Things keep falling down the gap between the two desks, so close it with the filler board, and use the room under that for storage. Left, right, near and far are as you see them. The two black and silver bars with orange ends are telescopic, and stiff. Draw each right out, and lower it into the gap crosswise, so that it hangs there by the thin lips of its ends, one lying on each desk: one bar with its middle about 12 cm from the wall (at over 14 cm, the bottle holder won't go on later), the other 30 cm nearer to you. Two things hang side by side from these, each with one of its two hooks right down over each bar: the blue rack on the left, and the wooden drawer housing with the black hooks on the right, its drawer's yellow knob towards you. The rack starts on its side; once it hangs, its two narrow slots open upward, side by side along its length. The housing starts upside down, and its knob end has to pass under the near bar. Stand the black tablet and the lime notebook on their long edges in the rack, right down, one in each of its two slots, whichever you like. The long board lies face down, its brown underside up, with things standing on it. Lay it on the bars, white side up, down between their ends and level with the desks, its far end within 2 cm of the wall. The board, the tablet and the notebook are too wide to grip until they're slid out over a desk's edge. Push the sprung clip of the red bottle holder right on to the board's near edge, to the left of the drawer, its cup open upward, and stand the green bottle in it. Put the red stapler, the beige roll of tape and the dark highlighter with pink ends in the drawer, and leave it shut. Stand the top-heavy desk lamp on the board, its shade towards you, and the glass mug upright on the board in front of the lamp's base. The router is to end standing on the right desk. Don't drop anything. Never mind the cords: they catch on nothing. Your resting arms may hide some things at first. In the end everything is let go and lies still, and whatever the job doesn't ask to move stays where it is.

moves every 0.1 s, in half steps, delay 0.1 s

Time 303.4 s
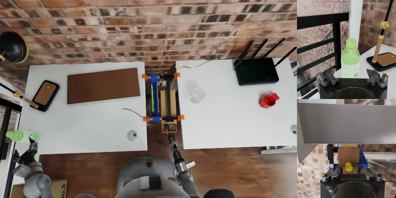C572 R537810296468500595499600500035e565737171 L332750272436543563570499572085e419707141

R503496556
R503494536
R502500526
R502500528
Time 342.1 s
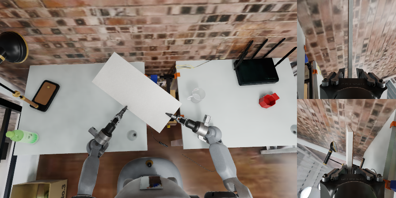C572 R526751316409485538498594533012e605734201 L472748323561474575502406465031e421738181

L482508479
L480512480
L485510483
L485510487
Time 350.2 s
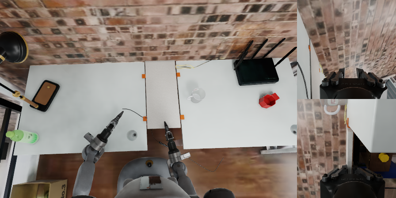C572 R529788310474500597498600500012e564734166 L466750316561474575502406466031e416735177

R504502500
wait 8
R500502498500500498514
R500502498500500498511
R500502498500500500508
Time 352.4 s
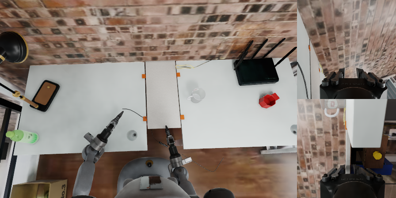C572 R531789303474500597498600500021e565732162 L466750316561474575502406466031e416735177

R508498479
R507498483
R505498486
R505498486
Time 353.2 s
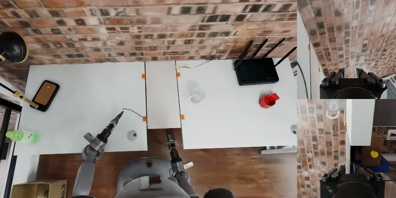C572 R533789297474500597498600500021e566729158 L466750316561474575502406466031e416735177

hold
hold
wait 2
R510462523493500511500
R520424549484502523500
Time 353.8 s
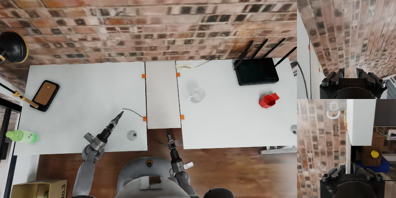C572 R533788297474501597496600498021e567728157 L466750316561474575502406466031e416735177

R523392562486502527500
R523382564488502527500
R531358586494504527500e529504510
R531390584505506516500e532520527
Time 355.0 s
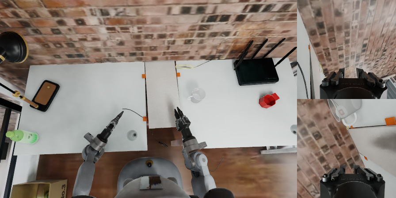C572 R543748323472519594453583470022e577729161 L466750316561474575502406466031e416735177

R505460516e523506516
R496500500
R496498500
hold
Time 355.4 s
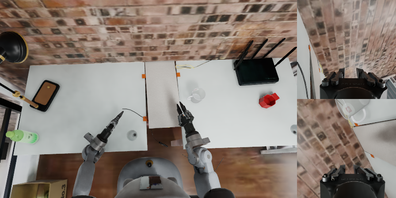C572 R544741326473518594450581470022e580731166 L466750316561474575502406466031e416735177

hold
R502504500500500498500e504498500
R516516499499502492500e510496497
R536534497497504484500e518490495
R560554493494506476500e525486490
R582566491493508466500e533480487
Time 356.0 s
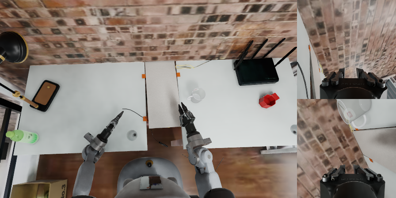C572 R549745326476521595456584470022e582730165 L466750316561474575502406466031e416735177

R601574486493510458500e541474487
R619576482494510454500e547468486
R633576477494508448500e553464486
R648570474493506440500e559458487
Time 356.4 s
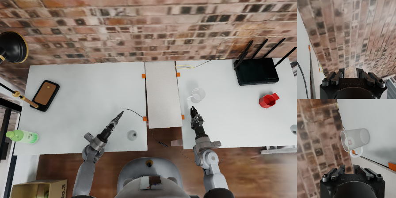C572 R570758323489529595481593469022e591725163 L466750316561474575502406466031e416735177

R660556473495504434500e563452491
R666542472494500428500e568448492
R668528470496496424500e570442496
R664508475498492422500e572436502
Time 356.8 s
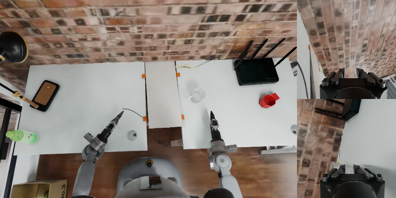C572 R603766318506532594528590467022e604715161 L466750316561474575502406466031e416735177

R657496479495486420500e573432508
R646480488495480418500e571428514
R632470495495474416500e572426522
R613466503495466416500e569424531
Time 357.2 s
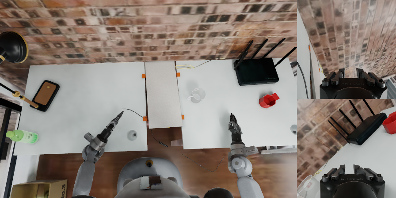C572 R632762316512527595577558474022e619701164 L466750316561474575502406466031e416735177

R595466508493460418500e567422539
R581468513489458419500e564422547
R568474519488454421500e559424555
R554484524486450425500e553430564
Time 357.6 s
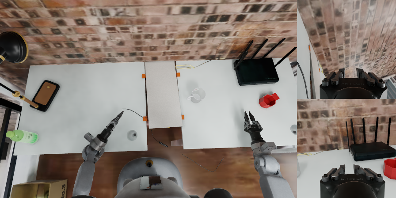C572 R647754319498529596600502502022e632686172 L466750316561474575502406466031e416735177

R548496522482448425500e548432570
R544504522478446428500e542436577
R544512521476446432500e537442583
R546518520475448436500e529448586
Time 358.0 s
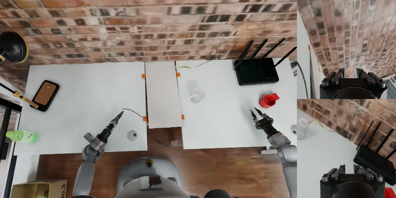C572 R653754323480548586578455543022e641673187 L466750316561474575502406466031e416735177

R548524518473450438500e523456588
R552524520471452442500e517462591
R554524520469456444500e511470591
R558522521472460446500e505476590
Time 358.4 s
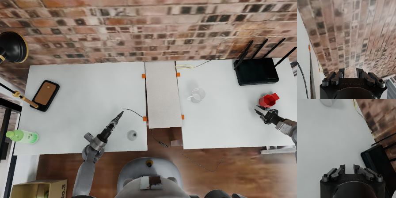C572 R661761326479573564531443576022e646664205 L466750316561474575502406466031e416735177

R556520524472462452500e499484588
R556518522470464454500e495490589
R558510523472468456500e491494583
R552506526475472460500e488500575
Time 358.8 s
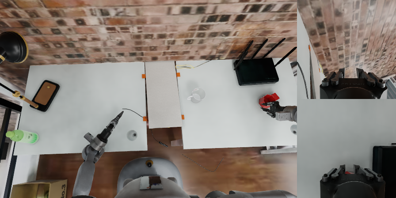C572 R672766329493591542489458590022e646661223 L466750316561474575502406466031e416735177

R548506524477476464500e486504569
R542504525479480468500e485508563
R540502521479482470500e485510557
R532500521482484473500e484510551
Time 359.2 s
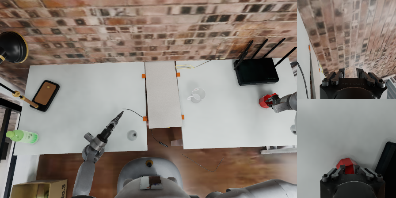C572 R682768333512596526464480591022e643661237 L466750316561474575502406466031e416735177

R526498520486488479500e485510543
R521498516489490483500e487510533
R519498510491492485500e490508527
R511500509493494489500e491506519
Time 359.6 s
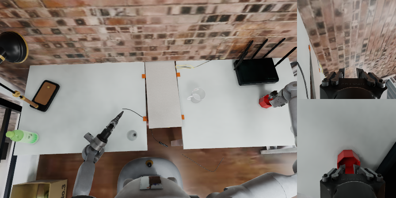C572 R687768337525595518454496589022e640663245 L466750316561474575502406466031e416735177

R506500503496498494500e495504510
Re498502504
R504500500
hold
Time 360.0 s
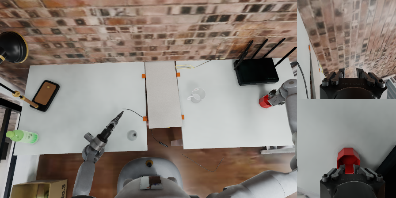C572 R688768337528595516452500588022e639664247 L466750316561474575502406466031e416735177

hold
hold
R500496500500500500540
R500494500502500500540
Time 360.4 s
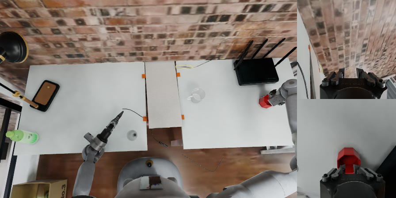C572 R688768337528595515452500588027e639664247 L466750316561474575502406466031e416735177

R500494500502500500540
R502498500500500500540
R502498502500500500533
R500498502500500500520
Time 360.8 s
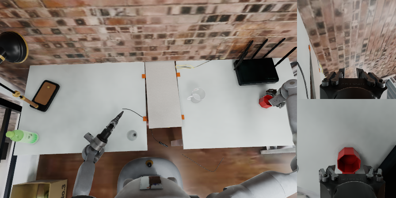C572 R688767337528595516452499588082e639664247 L466750316561474575502406466031e416735177

R506522503500500500507
R513540507
R514546503
R516536499
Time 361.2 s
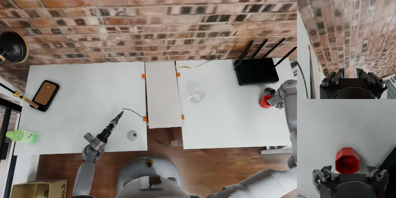C572 R689772339528595517452499588095e638666250 L466750316561474575502406466031e416735177

R514528499
R510524499
R508520499
R506518500
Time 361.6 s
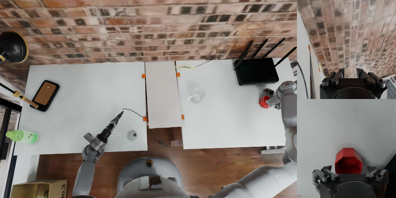C572 R691777339528595516452499588095e636669254 L466750316561474575502406466031e416735177

R508516499
R506516500
R506516500
R504512500
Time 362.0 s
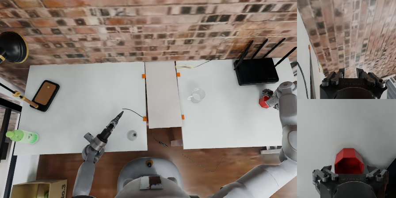C572 R692780340528595516452499588095e635671256 L466750316561474575502406466031e416735177

R502506498500500500460
R502502498500500500460e498492504
R502502498500500500460e498490504
R502500498498500498460
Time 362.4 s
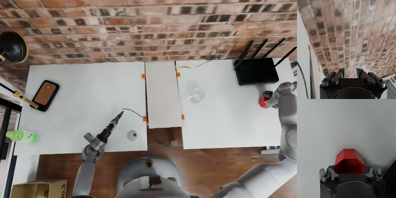C572 R692781340528595516452499588074e634671257 L466750316561474575502406466031e416735177

R500500500500500498460
R500500500500500500460
hold
hold
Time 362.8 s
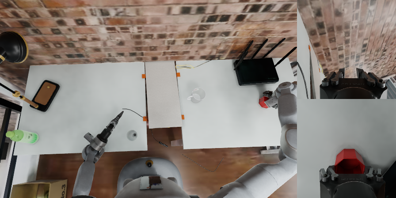C572 R692781340528595516452499588074e634670257 L466750316561474575502406466031e416735177

hold
hold
hold
hold
